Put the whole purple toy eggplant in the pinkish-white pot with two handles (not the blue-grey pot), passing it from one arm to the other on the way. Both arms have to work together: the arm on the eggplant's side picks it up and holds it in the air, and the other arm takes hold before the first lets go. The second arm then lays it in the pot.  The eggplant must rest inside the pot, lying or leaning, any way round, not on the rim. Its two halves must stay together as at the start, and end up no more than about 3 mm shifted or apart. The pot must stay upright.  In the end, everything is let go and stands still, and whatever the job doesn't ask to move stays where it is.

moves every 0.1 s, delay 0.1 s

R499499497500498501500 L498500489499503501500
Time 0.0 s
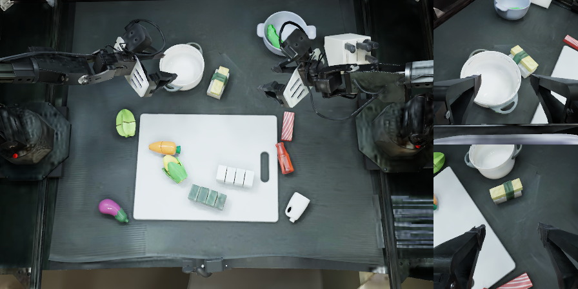C576 R522731348431566531556521580061 L466734358575558533451515586061

R498498495500496503500 L496500478498505503500
R496495492500493505500 L492498466498509504500
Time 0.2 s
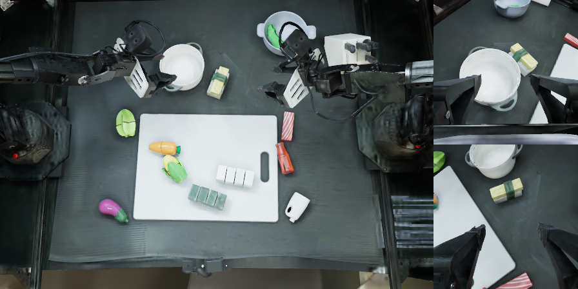C576 R522731347431566530555521581061 L465735356574560531451516586061

R495493491500492507500 L490496460498510504500
R496491492500493507500 L488496459497510504500
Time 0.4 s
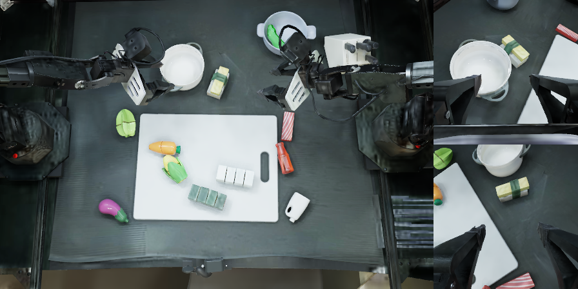C576 R521731345428564526550522584061 L464735350574562526455516588061

R496491492500493507500 L486499459497510505500
R495491492501492507500 L484499459498511505500
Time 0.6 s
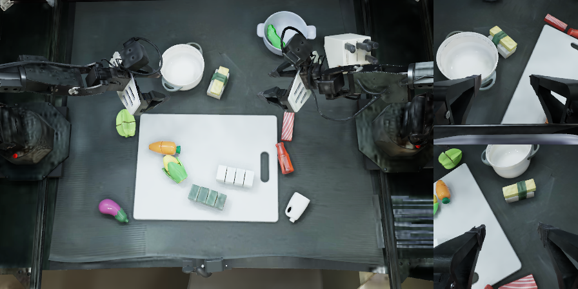C576 R520730344425562523545524586061 L462735342573565520460517590061

R495491492501493508500 L484500461499511505500
R495491493501493508500 L482501462499512505500
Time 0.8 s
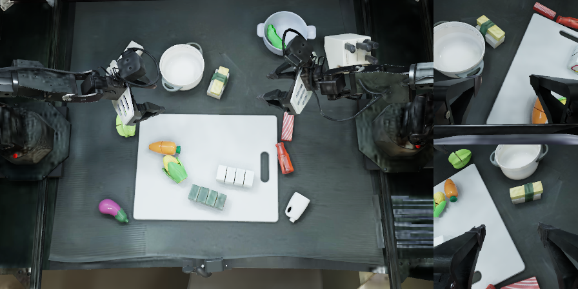C576 R520729342421559519540525588061 L460735335572568515465517592061

R494491492502493508500 L480501462499512506500
R494491492502494508500 L480501462499512506500
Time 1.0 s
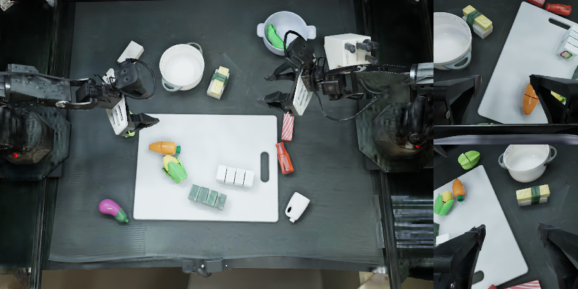C576 R519728340418555515534526590061 L457735328571570509471517594061

R493491492501495509500 L479502462499513507500
R493491492501495509500 L478504463500513507500
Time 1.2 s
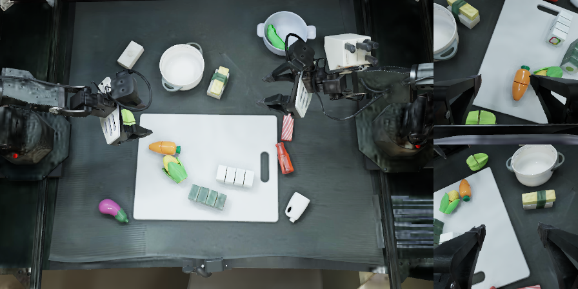C576 R518727338415552512529525592061 L453736322568573503477517596061

R493493492501495508500 L479503466500513507500
R492493492502494508500 L478505466501514507500
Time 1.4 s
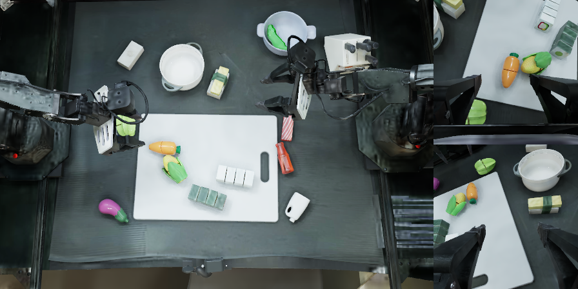C576 R517726337412547509524526594061 L450736315565576497484517597061

R491493491503494509500 L477505466501514508500
R492493493502495508500 L480505470502512507500
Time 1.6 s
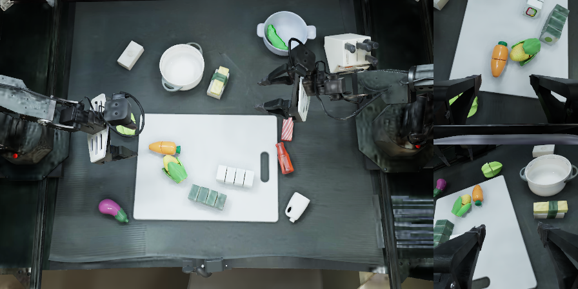C576 R515725335410543506519525595061 L446737309561579492491516598061

R491493492503495509500 L480506471502513508500
R490492491504494510500 L478506469503514509500
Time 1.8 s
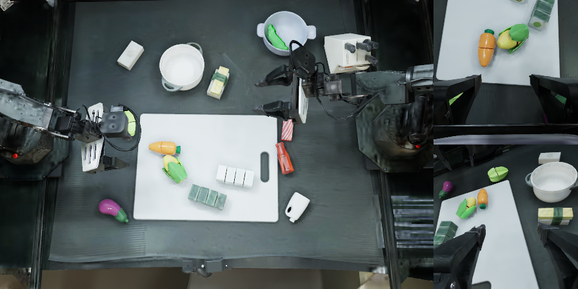C576 R514724334408539504514524596061 L442739303556582488498516599061

R492494493503496508500 L484503476503511506500
R491493492504496508500 L485503474504512507500
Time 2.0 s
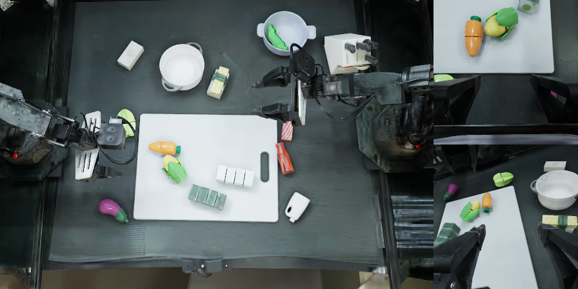C576 R513723332406534502509522597061 L438740298550585485505514599061

R489492490506496510500 L483504472505514509500
R487491488507495512500 L481506468506516511500
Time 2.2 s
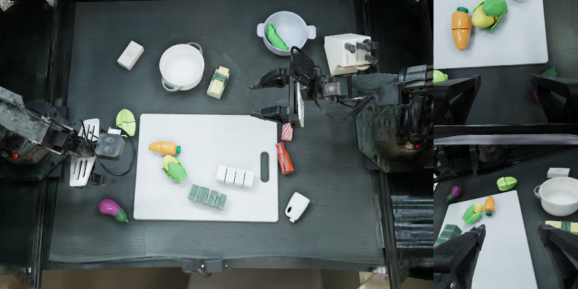C576 R511722331404530500506519598061 L435741294545588484511513599061

R487491489507496512500 L481507468507516511500
R491492494504498508500 L489504479505510507500
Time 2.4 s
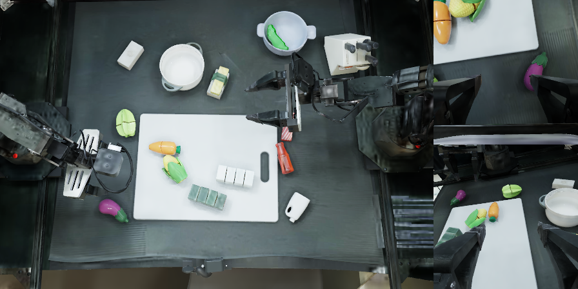C576 R509721329403523498501514599061 L431743288536592483520510597061

R492493495504499507500 L491504482505509506500
R491493496505499507500 L492505483505508506500
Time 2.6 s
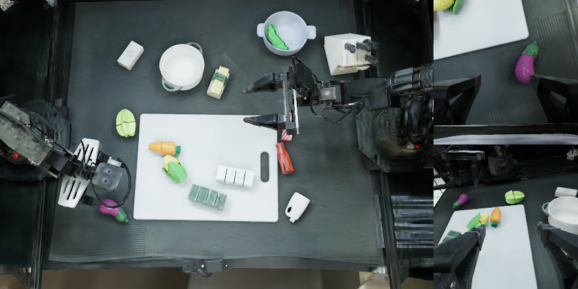C576 R507721327402519497499511599061 L429745284530594484526509596061

R491492494505499508500 L491505482506509506500
R493492496503500506500 L495502486504506504500
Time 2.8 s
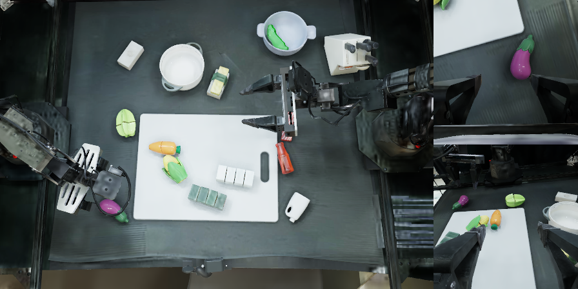C576 R506720326401516496497508600061 L427746282525596485530507595061

R493492497502500506500 L498503489504504503500
R493492498503500505500 L499503490504503503500
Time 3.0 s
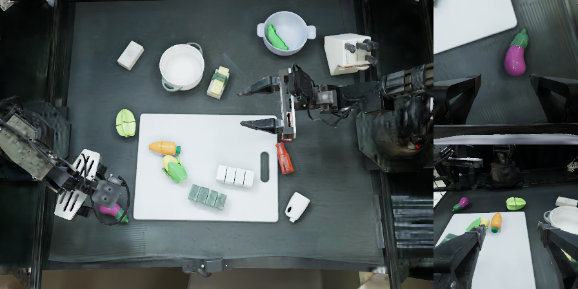C576 R506720325401513496497506600061 L425747280522597487533505594061

R493491499503500506500 L499503490504504503500
R493490498502500505500 L499503491503504503500
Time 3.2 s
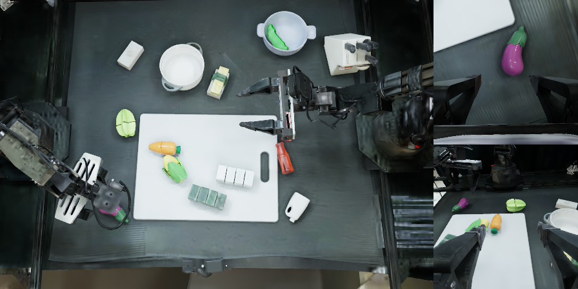C576 R505720325401512496496504600061 L425748279519598489535504594061

R493490498502501505500 L499503492503503503500
R493490499503501505500 L500502491503503502500
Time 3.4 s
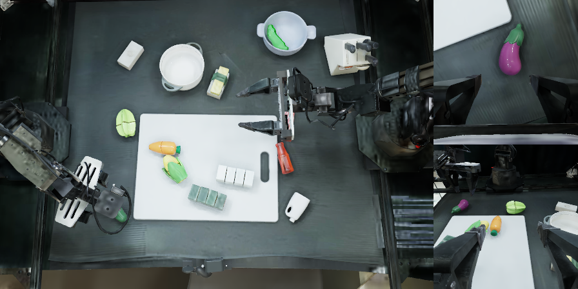C576 R504720325401510496496502600061 L424749278516598491536503593061

R493490499502500506500 L499502491503504502500
R494490500501500505500 L500500493502503501500
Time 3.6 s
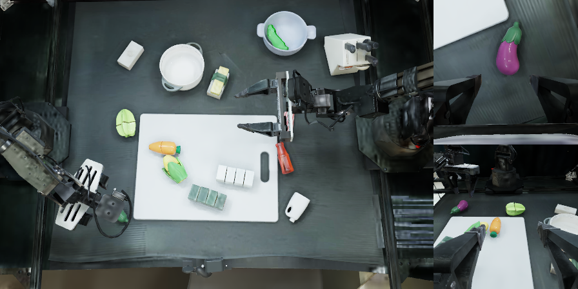C576 R504720324400509496496500600061 L424750277514599493538502593061

R496491500501500504500 L502498495
R496492500 L502497497
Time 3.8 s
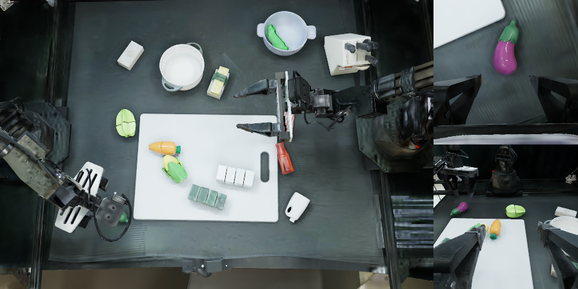C576 R503719324400507496496500600061 L423751276513599494539501592061

R497492500 L502497497
R497492500 L502497497
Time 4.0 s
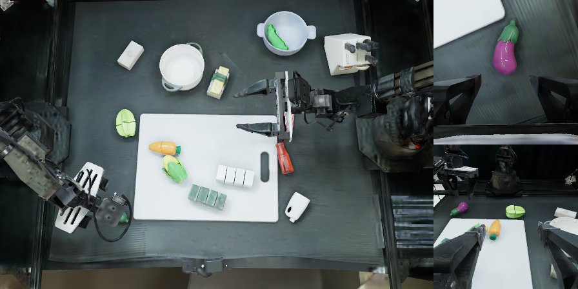C576 R503719324400507496496499600061 L423751276513599494539501592061

R498494500 L503497497
R498495500 L502498498
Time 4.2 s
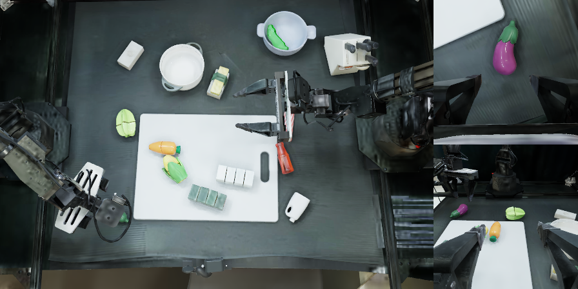C576 R503718324400506496496499600061 L423750276513599494539501592061

R499497500 L501499498
R500498501
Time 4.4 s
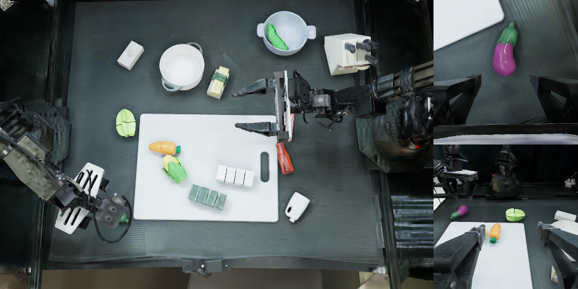C576 R502718324400505496496499600061 L424750275513599494540501592061

hold
hold
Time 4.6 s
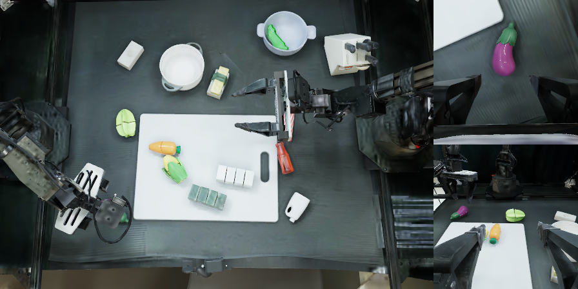C576 R502718324400505496496499600061 L424750275514599493540501592061

hold
L502506499499498500500
L504511499499496500500
L504520499500495500500
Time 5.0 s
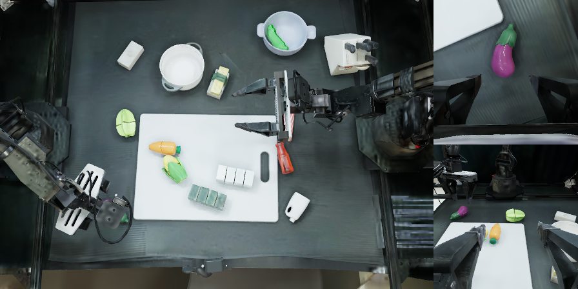C576 R502718324400505496496499600061 L424751274514599493539501592061

L504526501500495501500
L502525502
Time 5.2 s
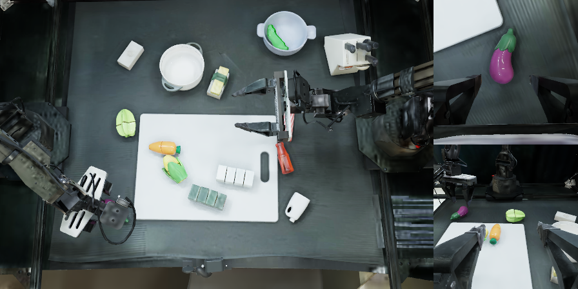C576 R502717324400505496496499600061 L426754273514599493536502593061

L501521504
L500516505
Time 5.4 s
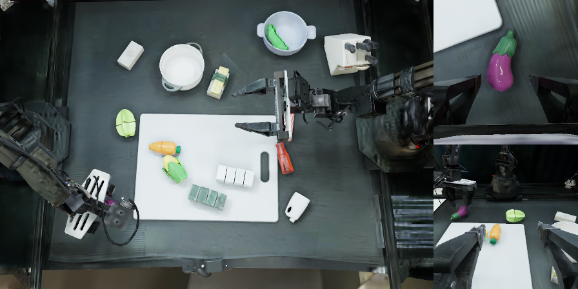C576 R502717324400505496496499600061 L426758273514599493535502593061

L500513506
L499508506
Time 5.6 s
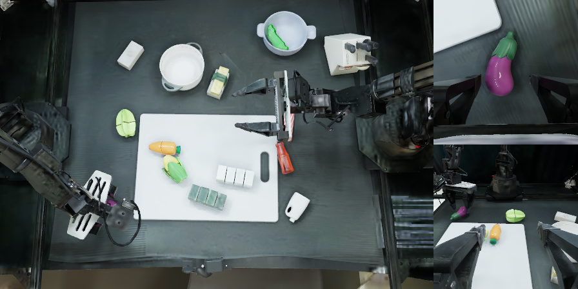C576 R502717324400505496496499600061 L427760272514599493535502594061

L499505507
L498504507501499501487
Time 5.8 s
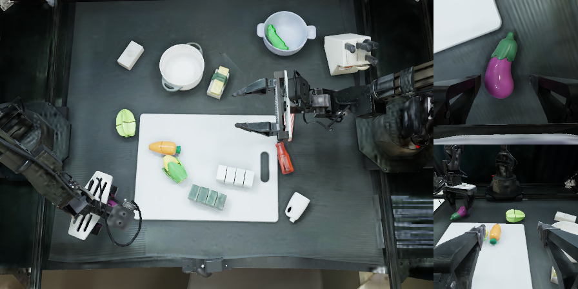C576 R502717324400505496496499600061 L427761272514599493535502594061

L498503506501499500487
L498503506501499500492
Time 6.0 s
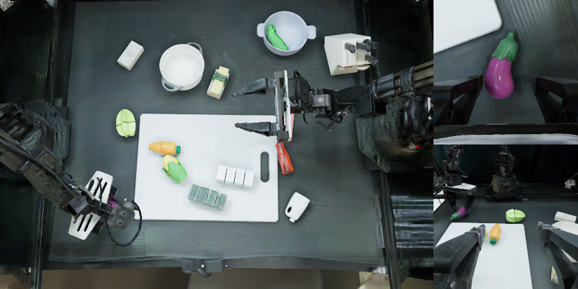C576 R502717324400505496496499600061 L427761272514599493535502594052

L497503506
L499502504
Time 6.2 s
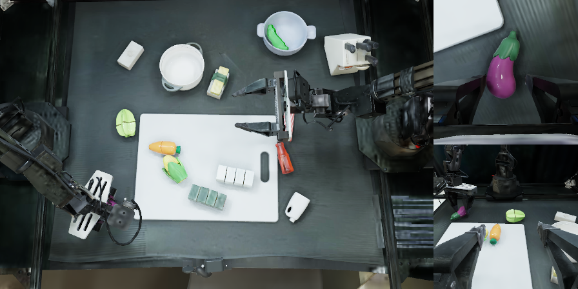C576 R502717324400505496496499600061 L427762273514599493535501594048

L500501503
L500500502
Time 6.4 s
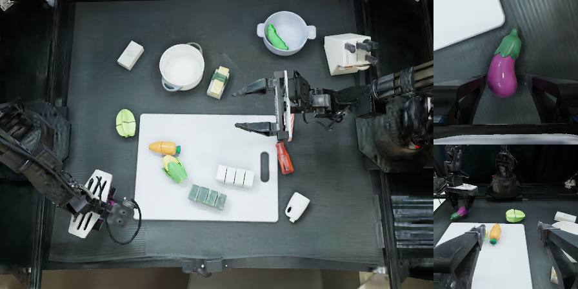C576 R502717324400505496496499600061 L426762274514599494535501594048

L500500501500500500472
L500499500500500500472
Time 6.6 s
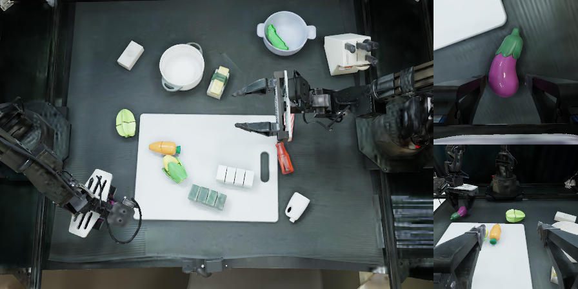C576 R502717324400505496496499600061 L426762274514599494534501594042

L500499500500500500484
L500499500500500500489
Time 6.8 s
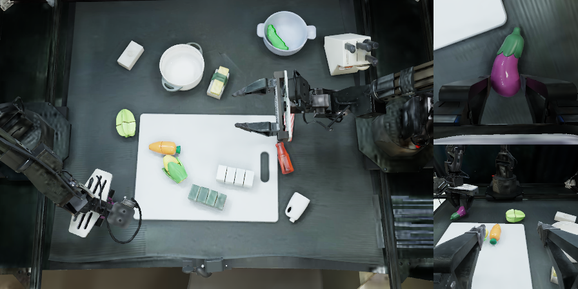C576 R502717324400505496496499600061 L426762274514599494534501594032

L500499500500500500489
L500499500500500500489
L502492501498500498490
L503486502495499495490
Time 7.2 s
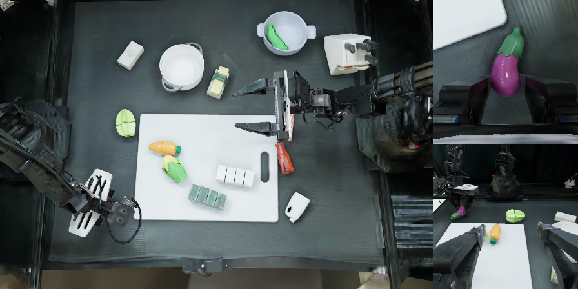C576 R502717324400505496496499600061 L426762274514599494534501594032

L505482504491498492490
L507482504489497489490
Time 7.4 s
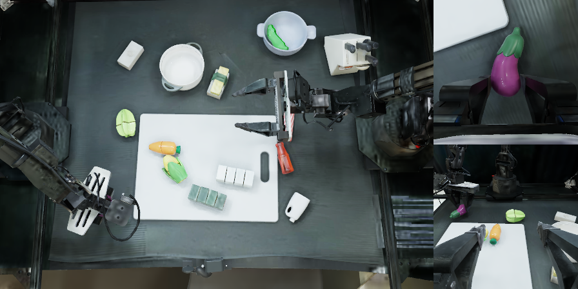C576 R502717324400505496496499600061 L427759275518598491534503594032

L511482506488496487490
L514481507487495485490
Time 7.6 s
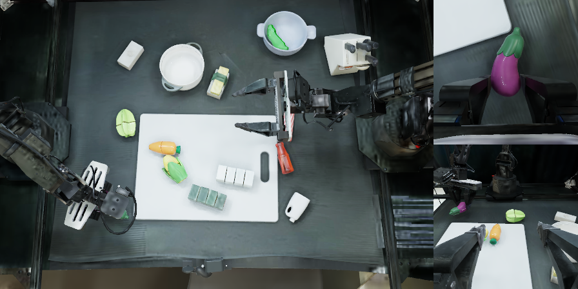C576 R502717324400505496496499600061 L428756276525596485532507595032

L518481509487494484490
L520481510487493484490
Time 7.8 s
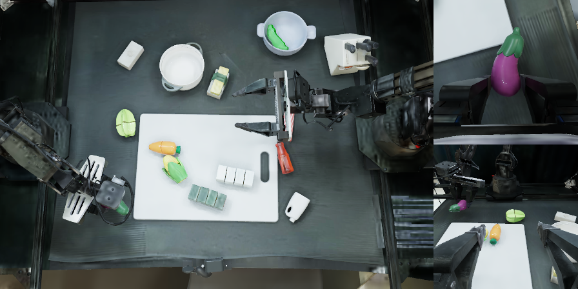C576 R502717324400505496496499600061 L431752277535591478529511595032

L523482511488493484490
L525482512489493483490
